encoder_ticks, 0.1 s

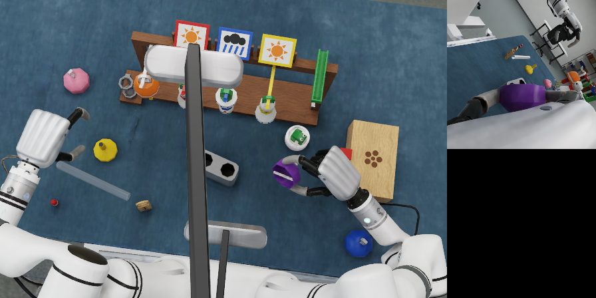R joints 21 -111 4 -30 -121 108 36, 271 -118 176, -9 94 -32, 59 31 74, 60, tips -3 83 137, -14 135 153, -14 79 81, -30 80 71, -46 83 61. L joints -22 -59 24 -102 91 103 8, 298 328 240, 34 -59 -74, 87 -11 49, 55, tips 2 82 134, 19 131 150, 18 80 81, 34 81 71, 54 79 71. Camera -4 -1 1354, 26 3 -97, 11 -99 0
2285,783,2091,1702,668,3278,2463,60,-3,83,137,-14,135,153,-14,79,81,-30,80,71,-46,83,61,1802,1378,2318,882,3078,3216,2139,55,2,82,134,19,131,150,18,80,81,34,81,71,54,79,71

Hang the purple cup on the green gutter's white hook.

2284,783,2103,1699,701,3261,2563,15,-3,83,137,-14,135,153,-14,79,81,-30,80,71,-46,83,61,1802,1378,2318,882,3078,3216,2139,60,2,82,133,19,131,150,18,80,81,34,81,71,54,79,71
